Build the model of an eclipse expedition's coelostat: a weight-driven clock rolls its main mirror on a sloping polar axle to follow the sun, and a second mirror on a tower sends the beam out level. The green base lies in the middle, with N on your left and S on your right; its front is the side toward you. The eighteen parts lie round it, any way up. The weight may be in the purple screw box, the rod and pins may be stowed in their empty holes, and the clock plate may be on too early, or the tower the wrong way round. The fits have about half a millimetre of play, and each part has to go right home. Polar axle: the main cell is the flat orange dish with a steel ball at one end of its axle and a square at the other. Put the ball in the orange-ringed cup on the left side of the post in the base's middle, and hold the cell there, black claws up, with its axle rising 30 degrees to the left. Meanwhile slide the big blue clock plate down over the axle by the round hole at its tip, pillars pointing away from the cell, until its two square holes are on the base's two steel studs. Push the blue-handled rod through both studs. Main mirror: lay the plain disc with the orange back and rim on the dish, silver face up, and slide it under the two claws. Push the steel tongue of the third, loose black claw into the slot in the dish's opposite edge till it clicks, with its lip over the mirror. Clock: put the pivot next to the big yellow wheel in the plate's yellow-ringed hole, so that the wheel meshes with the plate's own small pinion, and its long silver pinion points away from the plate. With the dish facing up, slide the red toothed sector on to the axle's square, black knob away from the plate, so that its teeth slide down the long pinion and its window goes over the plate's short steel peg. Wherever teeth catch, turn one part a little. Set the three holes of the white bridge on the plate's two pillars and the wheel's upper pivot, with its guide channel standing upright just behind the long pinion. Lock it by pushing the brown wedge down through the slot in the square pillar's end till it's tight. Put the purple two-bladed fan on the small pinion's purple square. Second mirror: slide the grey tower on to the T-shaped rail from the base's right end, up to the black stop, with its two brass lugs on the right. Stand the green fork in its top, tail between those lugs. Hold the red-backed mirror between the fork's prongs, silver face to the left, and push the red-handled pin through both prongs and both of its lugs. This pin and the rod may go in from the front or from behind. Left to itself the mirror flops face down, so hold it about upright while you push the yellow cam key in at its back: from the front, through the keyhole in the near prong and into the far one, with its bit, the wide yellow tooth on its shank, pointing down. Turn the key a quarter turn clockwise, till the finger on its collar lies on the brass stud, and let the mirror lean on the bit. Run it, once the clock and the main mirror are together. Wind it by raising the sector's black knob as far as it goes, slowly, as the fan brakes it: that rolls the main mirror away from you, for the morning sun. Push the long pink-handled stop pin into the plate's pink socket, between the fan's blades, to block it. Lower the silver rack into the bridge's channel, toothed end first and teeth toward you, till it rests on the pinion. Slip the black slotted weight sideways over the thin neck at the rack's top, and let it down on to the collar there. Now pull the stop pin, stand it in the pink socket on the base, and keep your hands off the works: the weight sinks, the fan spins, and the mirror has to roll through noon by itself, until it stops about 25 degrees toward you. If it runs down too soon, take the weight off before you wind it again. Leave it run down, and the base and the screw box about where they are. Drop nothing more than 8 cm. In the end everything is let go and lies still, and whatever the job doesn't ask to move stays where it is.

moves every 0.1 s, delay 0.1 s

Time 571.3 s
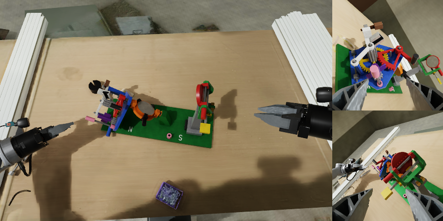C562 R555607304418539541557556561042e619584201 L425652317582519555543417465048e389613212

R516497489496505505500e490491481
R508500496498502502500e495496492
R503501499
hold
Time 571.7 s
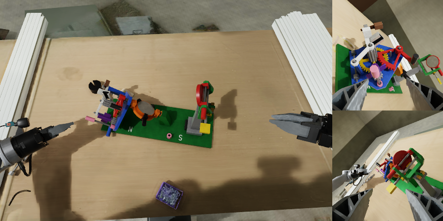C562 R560605300417535543555562555042e615581194 L425652317582519555543417465048e389613212

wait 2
L498503499499500502500e500499499
L491512496499500508500e500497496
L481523490498500516500e499494493
L469530486497500524500e499490490
